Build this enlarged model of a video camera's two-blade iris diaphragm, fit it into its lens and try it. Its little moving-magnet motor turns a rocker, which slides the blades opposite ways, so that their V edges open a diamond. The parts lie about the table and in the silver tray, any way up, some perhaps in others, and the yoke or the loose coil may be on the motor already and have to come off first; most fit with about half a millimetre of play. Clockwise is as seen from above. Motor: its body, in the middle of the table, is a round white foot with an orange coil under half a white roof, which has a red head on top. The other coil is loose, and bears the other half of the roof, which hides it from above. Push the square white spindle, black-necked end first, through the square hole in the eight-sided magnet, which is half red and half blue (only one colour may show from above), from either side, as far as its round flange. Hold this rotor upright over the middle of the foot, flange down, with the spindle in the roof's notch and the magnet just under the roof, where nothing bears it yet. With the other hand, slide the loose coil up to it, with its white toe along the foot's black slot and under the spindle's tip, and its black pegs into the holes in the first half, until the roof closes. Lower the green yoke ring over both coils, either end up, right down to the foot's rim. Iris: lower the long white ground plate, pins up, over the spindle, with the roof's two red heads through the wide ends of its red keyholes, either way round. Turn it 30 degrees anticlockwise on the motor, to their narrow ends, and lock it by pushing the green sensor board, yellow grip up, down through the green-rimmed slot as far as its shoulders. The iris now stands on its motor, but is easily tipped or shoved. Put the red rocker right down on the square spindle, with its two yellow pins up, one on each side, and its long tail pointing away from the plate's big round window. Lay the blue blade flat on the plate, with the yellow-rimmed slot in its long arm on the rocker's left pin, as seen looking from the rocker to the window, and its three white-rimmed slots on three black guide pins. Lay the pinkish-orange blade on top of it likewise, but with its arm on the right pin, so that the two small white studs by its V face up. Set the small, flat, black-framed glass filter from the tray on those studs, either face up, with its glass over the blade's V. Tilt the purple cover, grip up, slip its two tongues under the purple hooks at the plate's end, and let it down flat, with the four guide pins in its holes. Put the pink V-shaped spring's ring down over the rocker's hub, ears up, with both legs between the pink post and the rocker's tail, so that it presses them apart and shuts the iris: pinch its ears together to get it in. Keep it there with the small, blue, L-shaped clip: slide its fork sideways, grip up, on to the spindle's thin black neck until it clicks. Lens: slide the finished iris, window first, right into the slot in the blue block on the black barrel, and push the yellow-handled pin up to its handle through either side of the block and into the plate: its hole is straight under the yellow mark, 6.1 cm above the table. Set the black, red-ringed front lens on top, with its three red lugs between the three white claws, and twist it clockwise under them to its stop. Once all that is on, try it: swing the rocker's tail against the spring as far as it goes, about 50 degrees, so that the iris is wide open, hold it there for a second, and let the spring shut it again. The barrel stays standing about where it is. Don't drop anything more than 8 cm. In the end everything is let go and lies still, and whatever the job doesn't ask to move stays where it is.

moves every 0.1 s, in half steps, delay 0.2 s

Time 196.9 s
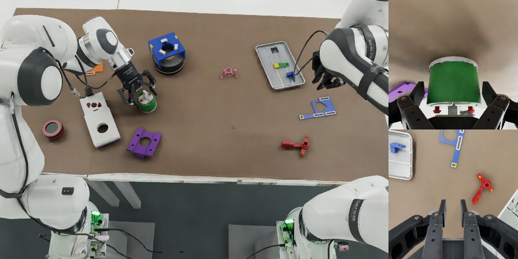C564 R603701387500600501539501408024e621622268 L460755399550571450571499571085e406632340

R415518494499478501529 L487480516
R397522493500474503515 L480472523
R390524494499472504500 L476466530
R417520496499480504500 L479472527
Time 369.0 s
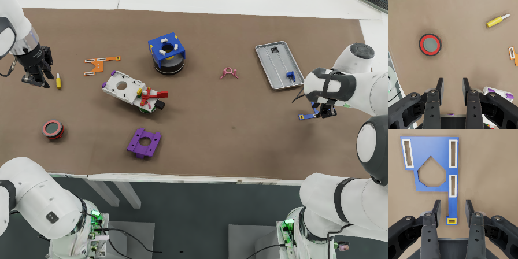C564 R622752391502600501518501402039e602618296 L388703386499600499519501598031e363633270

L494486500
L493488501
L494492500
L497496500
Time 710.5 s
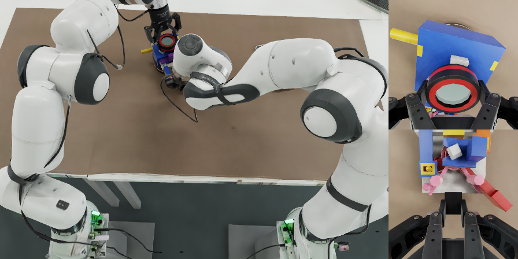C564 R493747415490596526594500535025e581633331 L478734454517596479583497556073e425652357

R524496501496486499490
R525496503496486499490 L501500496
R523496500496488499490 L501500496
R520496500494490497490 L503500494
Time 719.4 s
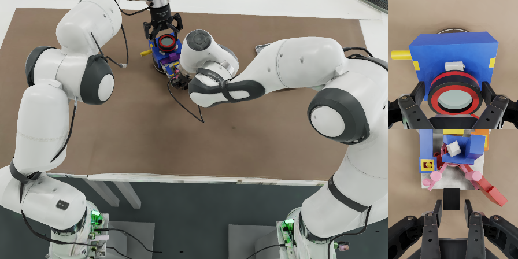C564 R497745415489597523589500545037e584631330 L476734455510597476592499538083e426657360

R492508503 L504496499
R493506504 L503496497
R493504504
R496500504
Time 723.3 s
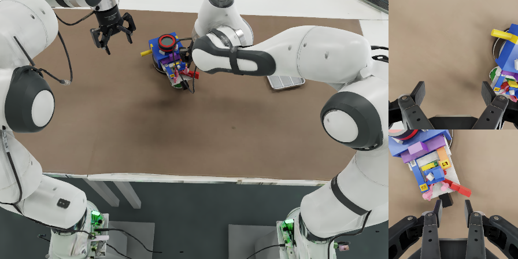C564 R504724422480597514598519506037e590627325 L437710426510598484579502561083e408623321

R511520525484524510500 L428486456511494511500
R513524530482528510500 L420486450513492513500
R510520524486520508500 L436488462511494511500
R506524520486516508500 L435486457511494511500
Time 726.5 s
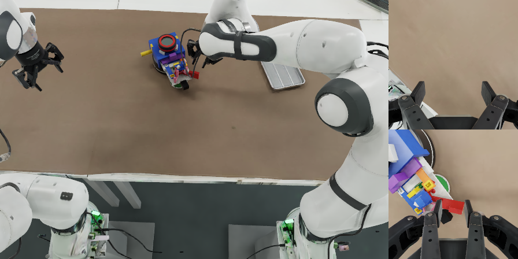C564 R508731430474596505594526479037e591632334 L390703387505600499560498580083e396623268

L482486499503502508500
L489488500501500507500
L494492500
hold
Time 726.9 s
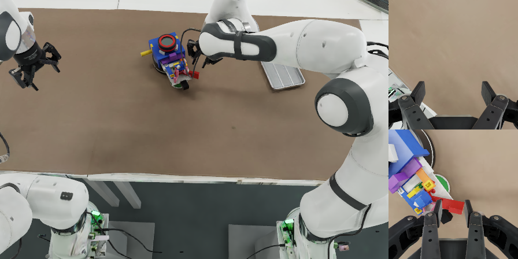C564 R508731430474596505594526479037e591632334 L388702386502600500561499579083e396623267

hold
hold
Le500498506
Le499498507
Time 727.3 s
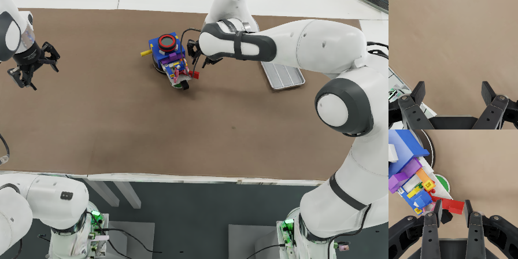C564 R508731430474596505594526479037e591632334 L387701386500600500561500579083e396623267

L499500504e499498507
L499500504e499498507
L499500504
L499500504
L499500504
L499500504
L499500504
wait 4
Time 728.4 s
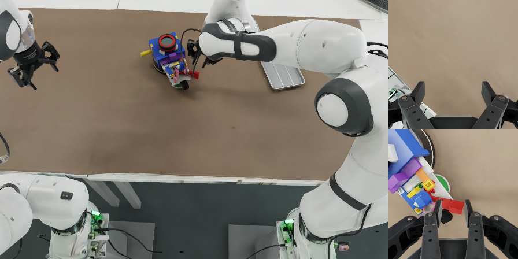C564 R508731430474596505594526479037e591632334 L387701386500600500560500580083e396623267

hold
hold
hold
hold
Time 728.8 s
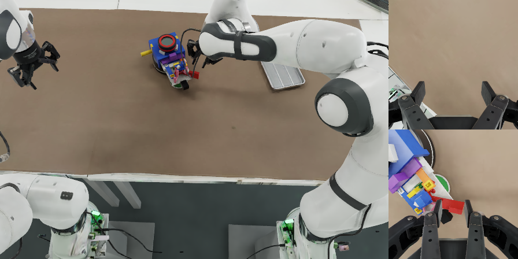C564 R508731430474596505594526479037e591632334 L387701387500600499560501580083e396623268

hold
R501498499500500500463
R501498499500500500463
R501498499500500500464
R501498499500500500481
hold
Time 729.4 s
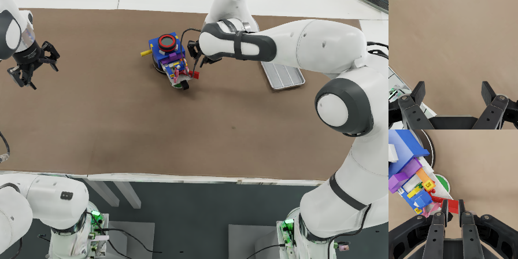C564 R508731430474596505594526479010e591632334 L387701387500600499560501580083e396623268

hold
hold
hold
hold
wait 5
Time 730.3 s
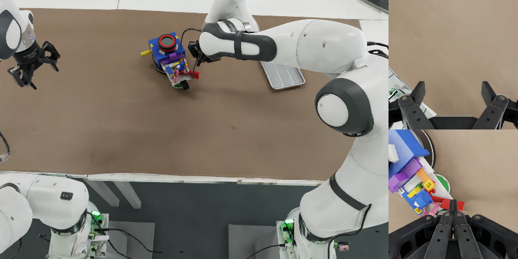C564 R508731430474596505594527479000e591631334 L387701387500600499560501580083e396623268

R501512499
R501522499
R500530500501498499500
R499534504
R497538506
R496540507501502499500
R493534501501514499500
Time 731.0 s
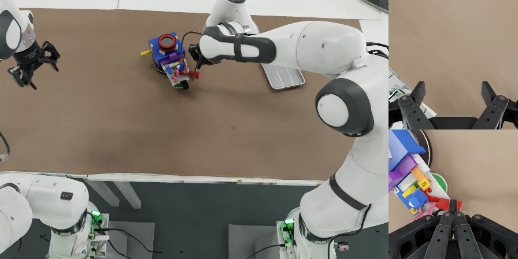C564 R509734429474597505594526479000e591631333 L387701387500600499560501580083e396623268

R492528494501528499500
R490520487501540499500
R489514480501548499500
R492506472501552496500
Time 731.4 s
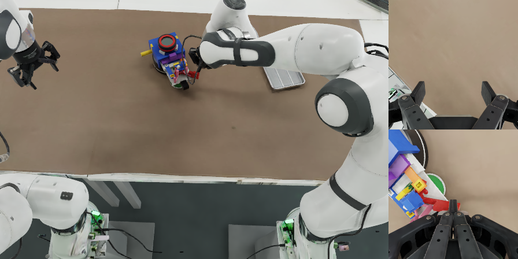C564 R508737427474596506592527473000e590631333 L387701387500600500560500580083e396623268

R493500467503554494500
R492498466503556494500
R489498466503556494500
R487500467503556494500
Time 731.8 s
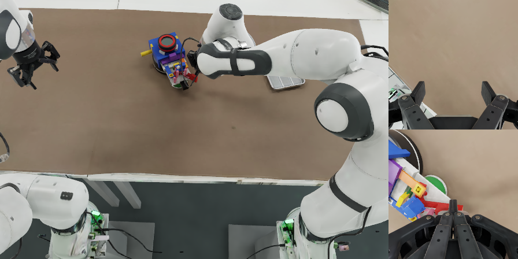C564 R506739424475596511582527450000e589630330 L387701387500600500560500580083e396623267

R485500470503556494500
R483500474503554494500
R480500474504552496500
R479502479504546496500
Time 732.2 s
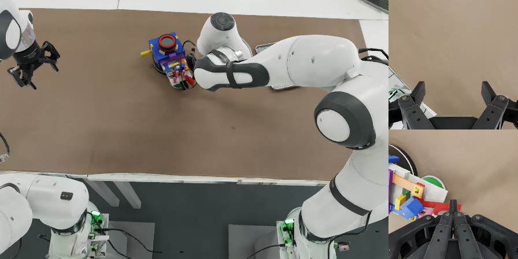C564 R505739419480597517566526429000e587628326 L387701387500600500560500580083e396623267

R480502483504542496500
R486500491504530496500
R489500494504526496500
R489498494504526496500
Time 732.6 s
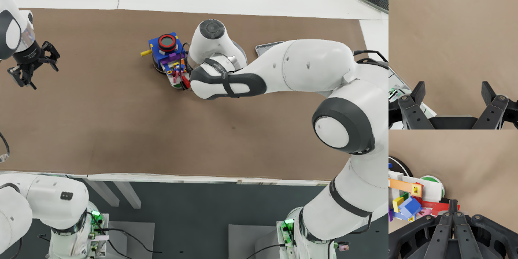C564 R502739415485597520549525416000e585627323 L387701387500600500560500580083e396623267

R487498496504528496500
R484498493503528494500
R484498493503526494500
R483496494503526494500
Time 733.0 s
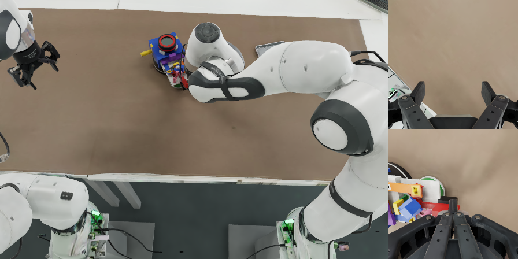C564 R500739414487597522538525411000e584627323 L387701387500600500560500580083e396623267

R486496500503520494500
R489494506504512493500
R490494510504508493500
R490494510506506494500
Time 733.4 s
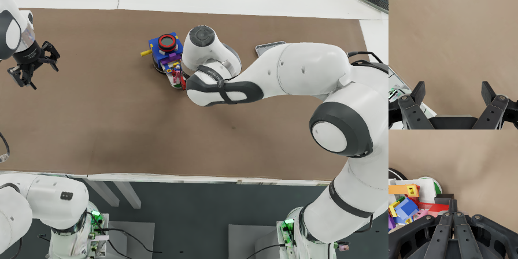C564 R499739412489597523529525408000e583627322 L387701387500600500560500580083e396623267

R490494510506506494500
R490494510504504496500
R490496510503504497500
R491498508
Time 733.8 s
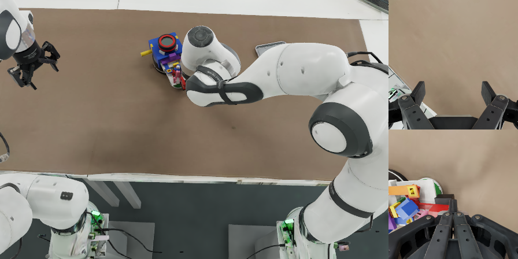C564 R499739412491597524528525407000e583627322 L387701387500600500560500580083e396623267

R494502508
R494506506
R494508506
R494508503
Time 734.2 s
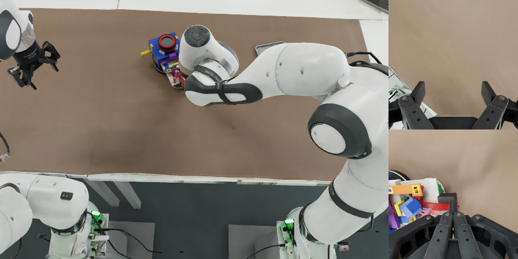C564 R499738412493597525527526407000e582627322 L387701387500600500560500580083e396623267

R494506503
R496504501
R496502501
hold
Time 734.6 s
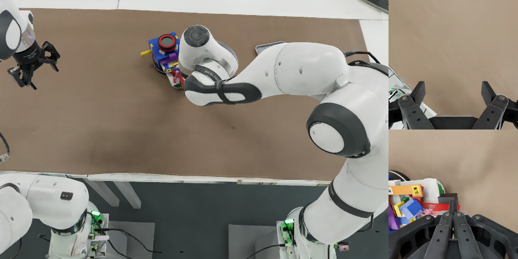C564 R499738413493597525527526407000e582628322 L387701387500600500560500580083e396623267

hold
hold
hold
hold
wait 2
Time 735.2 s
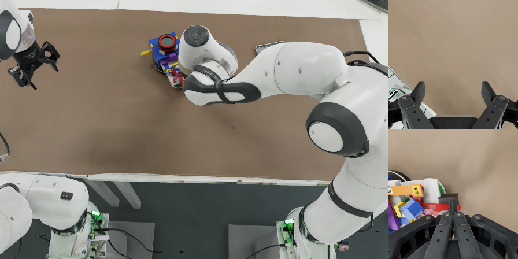C564 R498739413493597525527526407000e582628322 L387701387500600500560500580083e396623267

hold
hold
hold
hold
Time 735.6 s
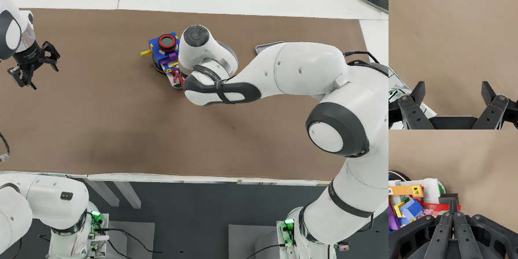C564 R498739413493597525527526407000e582628322 L387701387500600500560500580083e396623267

hold
hold
hold
R507500504500482500500
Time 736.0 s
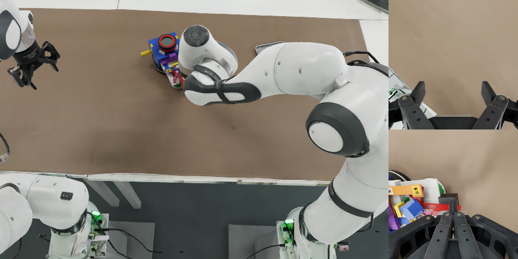C564 R498739413493597525527526407000e582628322 L387701387500600500560500580083e396623267

R516500510500466500500
R525500517500452500500
R534500520499448501500
R542504520497446500500
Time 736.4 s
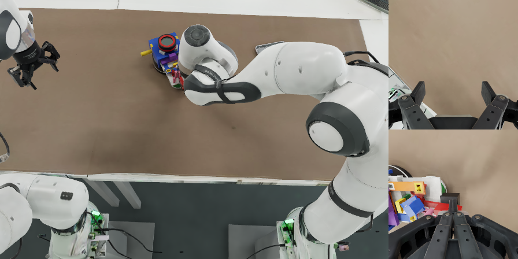C564 R498738414491596525536527410000e582628323 L387701387500600500560500580083e396623267

R545504520499446499500
R541504518499444499500
R538506518497444500500
R534506520497444500500
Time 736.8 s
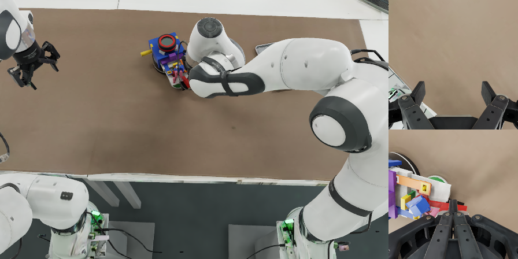C564 R501738419484596522559527424000e585628325 L387701387500600500560500580083e396623267

R531504523497444500500
R527504527496444499500
R521502530496444499500
R518502530493444499500
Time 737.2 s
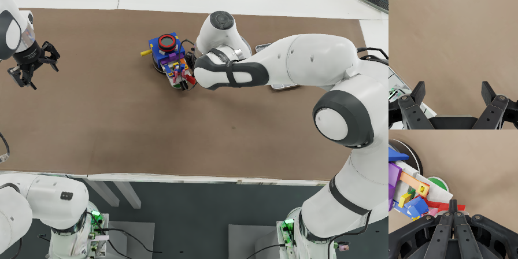C564 R505738423479596518578527443000e587629327 L387701387500600500561500580083e396623267

R515502530493444499500
R514484525492448500500
R513468521492454500500
R511442514493468501500
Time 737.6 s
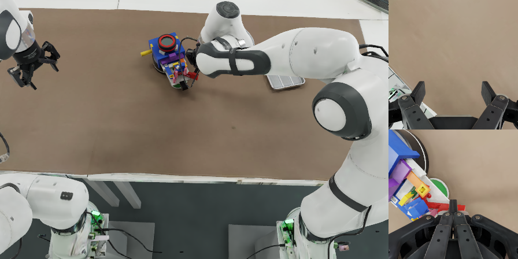C564 R506738428476596512591526467000e589631332 L387701387500600500561500580083e396623267

R510422504493478501500
R510412496494486500500
R513406490494488500500
R518430484494490500500
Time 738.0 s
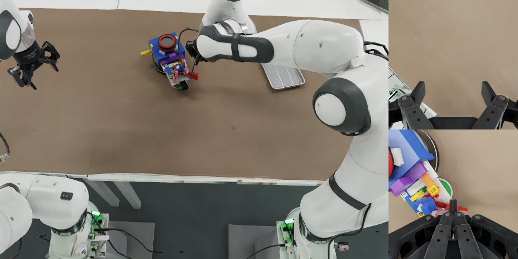C564 R506730432475596508594526480000e590632334 L387701387500600500561500580083e396623267

R523456483494492500500
R526480480493494499500
R526492480493494499500
R523494480493494499500
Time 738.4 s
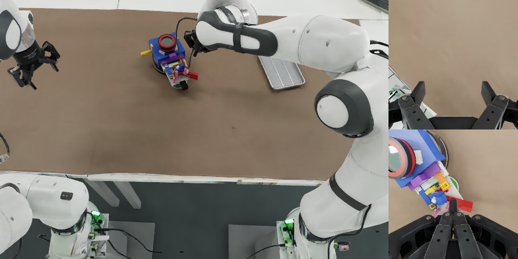C564 R505721433474596508595527483000e590631333 L387701387500600500561500580083e396623267

R524494482494494500500
R521492485
R517492489
R511496489
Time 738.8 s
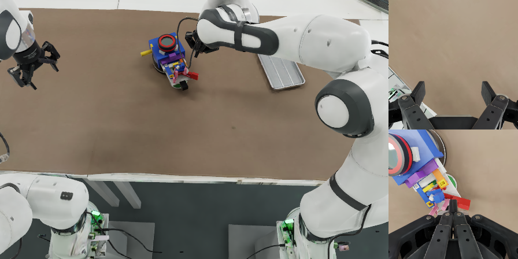C564 R506721432474596505595526484000e590631333 L387701387500600500561500580083e396623267

R504500490
R501504490
R501504496
hold
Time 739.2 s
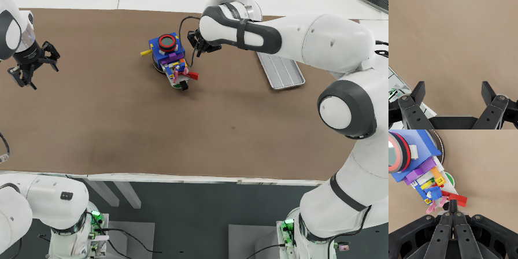C564 R508719431474597504595526485000e591630332 L387701387500600500561500580083e396623267

hold
R499500504
R499500504
R499500504
R499500504
hold
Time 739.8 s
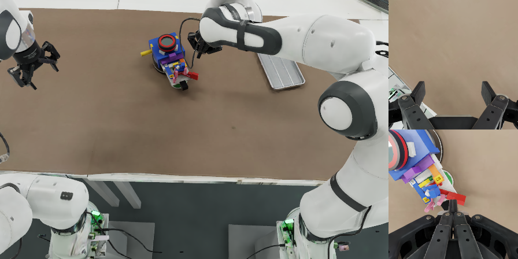C564 R508720430475597504595526485000e591630331 L387701387500600500561500580083e396623267

hold
R524496490499504499540
R547492479499508496540
R572486468497510494540
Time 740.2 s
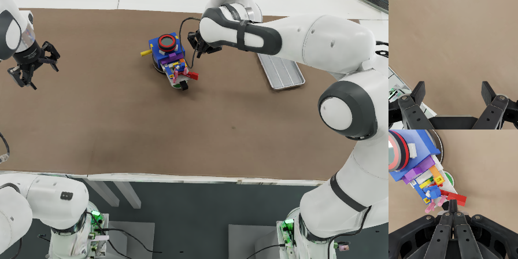C564 R508720430474597504595526484000e591630331 L387701387500600500561500580083e396623267

R588480458497512492540
R591478452497512492532
R595476448496512490519
R596478444494512491506
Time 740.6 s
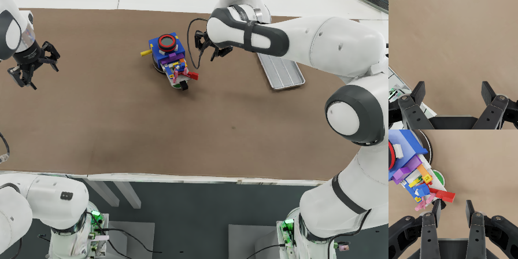C564 R516719428476597504595525479047e594626326 L387701387500600500561500580083e396623267

R596478444494512491500
R596478447494512491500
R595478445496512490500
R593478447494510491500
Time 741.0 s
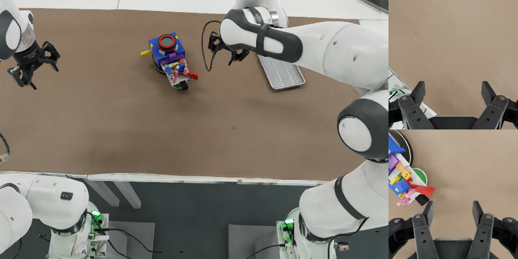C564 R530716421479598504594521472059e596622315 L387701387500600500561500580083e396623267

R592476445494510491500
R592476445494510491500
R591474447496512493500
R588474447496512493500
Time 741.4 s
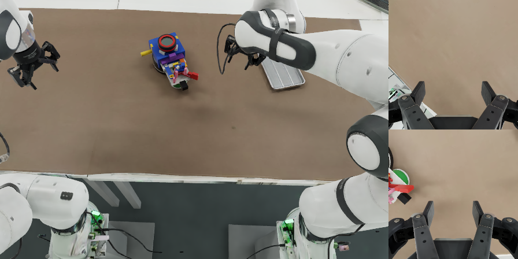C564 R544714415483599503592517465059e598619305 L387701387500600500561500580083e396623267

R588474447496510493500
R588474447496510493500
R588474447496510493500
R588474447496512493500
